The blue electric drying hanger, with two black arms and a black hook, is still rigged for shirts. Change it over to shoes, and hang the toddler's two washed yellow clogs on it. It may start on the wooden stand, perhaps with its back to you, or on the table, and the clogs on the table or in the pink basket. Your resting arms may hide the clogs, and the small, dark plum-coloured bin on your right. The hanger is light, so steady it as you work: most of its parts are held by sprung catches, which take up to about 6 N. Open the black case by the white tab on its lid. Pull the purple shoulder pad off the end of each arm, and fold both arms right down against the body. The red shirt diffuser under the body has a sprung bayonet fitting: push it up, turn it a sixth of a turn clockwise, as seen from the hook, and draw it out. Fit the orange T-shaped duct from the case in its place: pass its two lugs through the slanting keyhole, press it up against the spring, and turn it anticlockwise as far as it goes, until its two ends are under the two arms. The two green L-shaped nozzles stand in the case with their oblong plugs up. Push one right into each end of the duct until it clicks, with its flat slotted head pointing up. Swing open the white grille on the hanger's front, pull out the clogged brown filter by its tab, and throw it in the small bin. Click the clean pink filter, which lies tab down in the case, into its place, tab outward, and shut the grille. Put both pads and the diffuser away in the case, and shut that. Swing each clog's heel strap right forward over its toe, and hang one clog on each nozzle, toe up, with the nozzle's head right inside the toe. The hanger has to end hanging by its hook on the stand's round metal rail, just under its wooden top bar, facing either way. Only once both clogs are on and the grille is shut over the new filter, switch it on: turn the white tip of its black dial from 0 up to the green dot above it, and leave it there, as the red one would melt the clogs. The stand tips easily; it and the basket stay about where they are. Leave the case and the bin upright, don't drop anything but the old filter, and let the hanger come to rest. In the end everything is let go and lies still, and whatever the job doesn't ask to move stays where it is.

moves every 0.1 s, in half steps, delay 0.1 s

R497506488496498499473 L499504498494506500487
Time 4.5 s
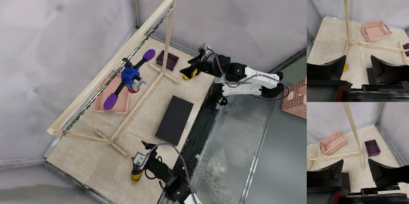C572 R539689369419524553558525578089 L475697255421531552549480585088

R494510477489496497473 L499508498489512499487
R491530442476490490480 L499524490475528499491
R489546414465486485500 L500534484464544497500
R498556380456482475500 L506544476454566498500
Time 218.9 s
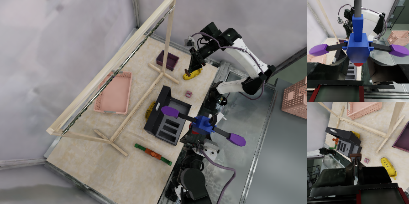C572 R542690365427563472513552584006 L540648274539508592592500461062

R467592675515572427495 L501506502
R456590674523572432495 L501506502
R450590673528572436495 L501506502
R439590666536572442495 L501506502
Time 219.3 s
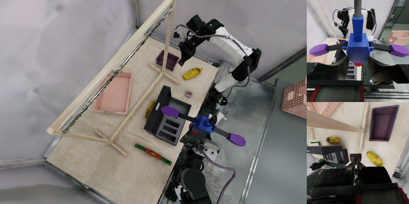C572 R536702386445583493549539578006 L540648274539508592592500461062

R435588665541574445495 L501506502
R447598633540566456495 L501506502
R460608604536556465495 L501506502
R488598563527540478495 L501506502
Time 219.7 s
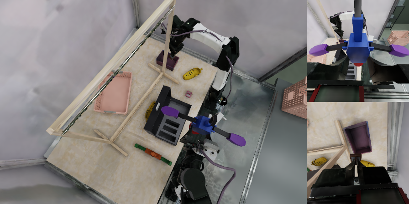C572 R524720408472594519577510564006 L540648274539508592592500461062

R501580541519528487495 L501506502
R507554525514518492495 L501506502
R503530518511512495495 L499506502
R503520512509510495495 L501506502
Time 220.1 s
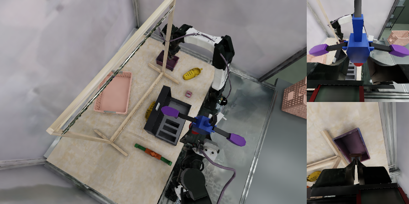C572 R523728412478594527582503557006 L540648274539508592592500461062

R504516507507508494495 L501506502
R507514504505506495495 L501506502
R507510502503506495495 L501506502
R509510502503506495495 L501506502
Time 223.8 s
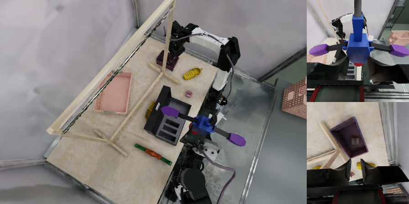C572 R535725403476595518582510556033 L540648274539508592592500461062

R534496383495484528500 L499506502
R528502389507488527500 L499506502
R520508385517490524500 L501506502
R518512383523494523500 L499506502
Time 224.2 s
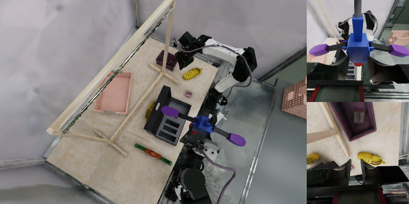C572 R543727386468594515578516561033 L540648274539508592592500461062

R518520383528492519500 L499506502
R523526386533492516500 L499506502
R538538390527480501500 L501506502
R553544397521470486500 L501506502
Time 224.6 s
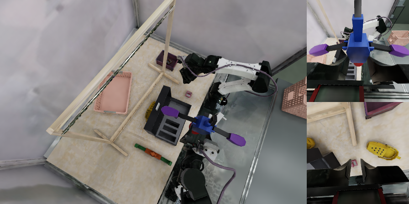C572 R549733360458588523566513574033 L540648274539508592592500461062

R558540422512468474500 L499506502
R566540438505466464500 L499506502
R559528465501478466500 L499506502
R551522480500484471500 L501506502
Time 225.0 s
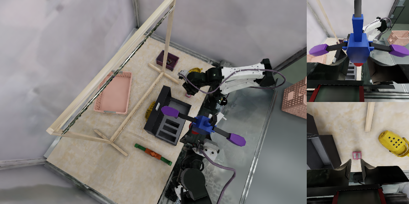C572 R554737348461590519552505586033 L540648274539508592592500461062

R537516492500492477500 L499506502
R528510497500494484500 L499506502
R523506500501498487500 L499506502
R519504501499498490500 L501506502
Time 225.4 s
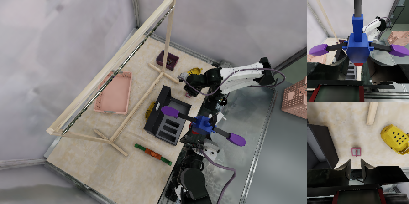C572 R557739347467593517549501587033 L540648274539508592592500461062

R513500503500498494500 L501506502
R505496505501500498500 L501506502
R505496503 L501506502
R505496503 L501506502
R505496503 L501506502
R505496505 L501506502
R505496505 L499506502
R507496502 L499506502
R507496502 L499506502
R507496502 L499506502
R505496503 L499504502
R505496503 L499504502
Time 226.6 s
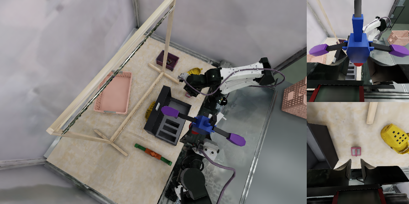C572 R557739347467593517549501587033 L540648274539508592592500461062

R507496502
R507496502
R505496503
R505504505501498496500
R506512507
R500524506
R495536505
R493532506
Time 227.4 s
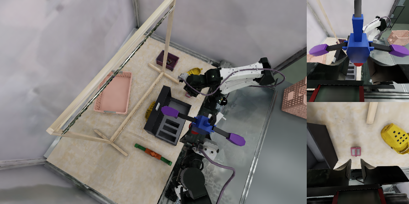C572 R558741347469593517549500587033 L540648274539508592592499461062

R489528505498496501500
R485522506
R485522506
R488522501
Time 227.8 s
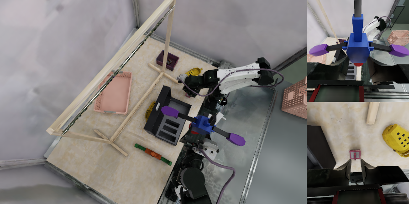C572 R557745348469593518549499587033 L540648274539508592592499461062

R491516498
R491514498496496501500
R493514498
R495514497
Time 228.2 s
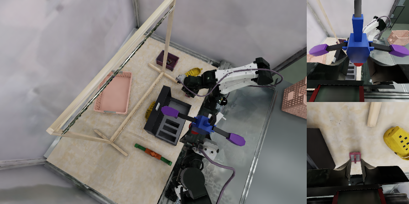C572 R556746349468593518549500587033 L540648274539508592592499461062

R497512497496496499500
R499508496496496499500
R499508496496496499500
R497504497
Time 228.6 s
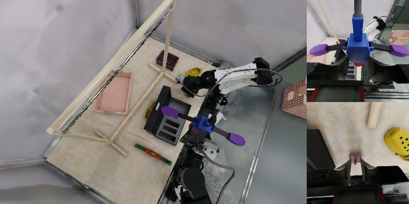C572 R555747349468593518549500587033 L540648274539508592592500461062

R497502497498496499500
R497502497
R497502497
R497502497
R497502497
R497500497
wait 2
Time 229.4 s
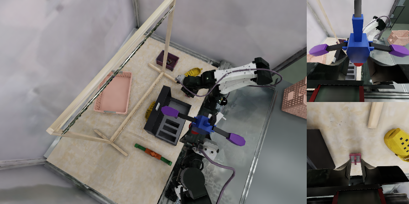C572 R555747349468593518548499588033 L540648274539508592592500461062

hold
hold
hold
hold
hold
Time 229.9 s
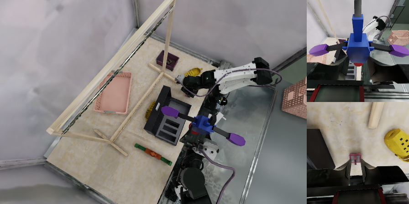C572 R555747349468593518547499588034 L540648274539508592592500461062

R498500499498502501467
R498500499498502501467
R500502500498502501477
hold
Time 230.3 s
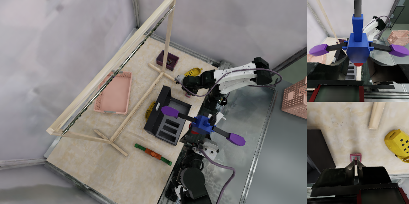C572 R555747349468593517547500588006 L540648274539508592592500461062

R502502499498502501495
R501502498498502501495
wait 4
R500476500
R500452500501502502495
R500406484494486514495
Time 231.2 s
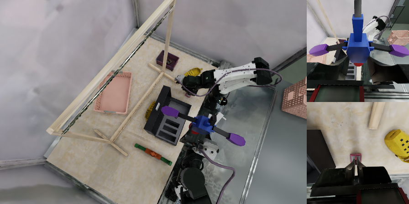C572 R555746348469594516547500588006 L540648274539508592592500461062

R499366467486470526495
R503340443481452545495
R514338428477438554495
R519346416479430560495
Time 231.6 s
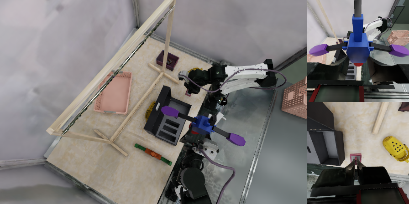C572 R551728344450586506535514593006 L540648274539508592592500461062

R515350411481428565495
R505346405480428572495
R498338403482430578495
R494326402479432582495
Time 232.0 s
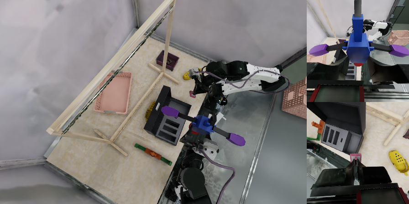C572 R553706333426564479499530595006 L540648274539508592592500461062

R487310400477434589495
R485298400476432594495
R485290400476432596495
R493292407478434593495
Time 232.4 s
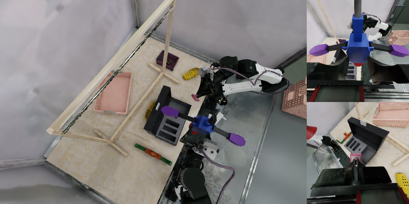C572 R552685321419532451461533586006 L540648274539508592592500461062

R502296410479436591495
R507322419480438580495
R512346428482442571495
R515370434484448562495
